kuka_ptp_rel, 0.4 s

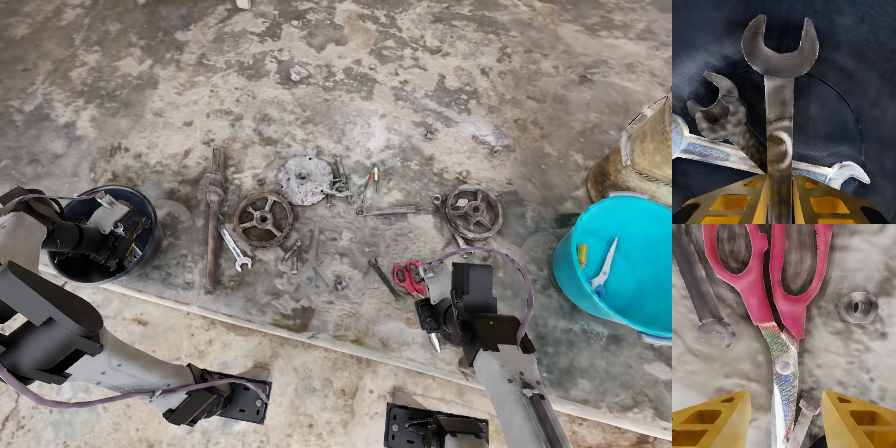R joints 5 75 41 -41 -5 -19, 248 -191 52, 25 12 -96, 42 -91 -1, 35. L joints 53 120 92 -58 14 70, 280 534 43, 22 -9 -97, -32 -95 2, 11. Camera 147 1 753, 34 6 -94, 16 -99 0

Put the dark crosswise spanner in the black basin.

R: GRIP(36.1)
L: PTP_REL {A1 -0.04, A2 0.13, A3 0.05, A4 0.09, A5 -0.08, A6 -0.06}
L: GRIP(0.0)
